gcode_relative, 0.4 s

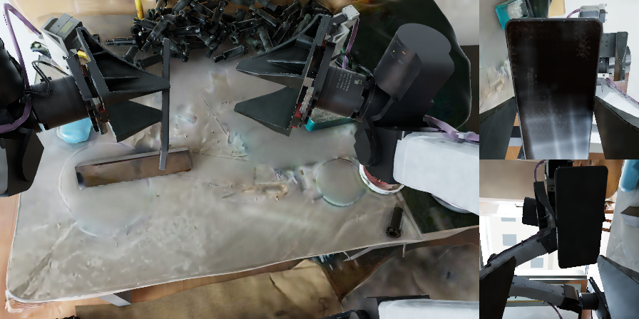R 328 -114 226, 54 84 -5, 6 -9 -99, 86. L 361 1 181, 28 -96 -6, -13 -10 99, 79. Camera 60 1 563, 43 -21 -88, -23 -97 12

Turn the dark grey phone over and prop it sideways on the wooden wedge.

T1 G91 G1 X-23.3 Y-34.9 Z23.9 A-7.2 B-1.4 C-7.4 S87.0
T2 G91 G1 X-2.3 Y1.6 Z-3.5 A7.6 B-7.1 C-4.7 S59.8
